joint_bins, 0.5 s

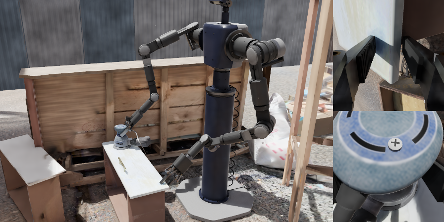R joints -25 82 108 75 3 -55 -17, 579 -293 474, 70 -8 -71, -11 -99 0, 59. L joints -78 -83 143 -75 63 51 -2, 462 237 374, 74 5 -67, -67 -4 -74, 34. Camera 966 1602 1333, -33 -88 -34, -94 35 0

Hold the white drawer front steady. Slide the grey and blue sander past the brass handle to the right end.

129 129 127 129 130 128 126 254 128 129 128 126 124 128 131 253
